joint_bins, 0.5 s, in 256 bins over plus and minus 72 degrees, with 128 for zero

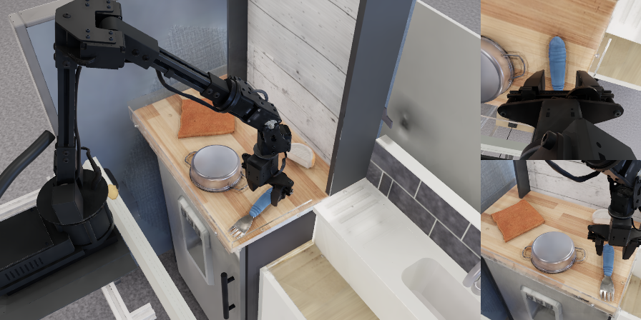R joints -20 15 27 -2 49 144, 280 -111 44, 2 0 -100, 29 -96 1, 42. Camera -42 -545 700, 36 58 -73, 84 -54 -1

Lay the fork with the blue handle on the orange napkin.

129 128 128 127 128 129 190
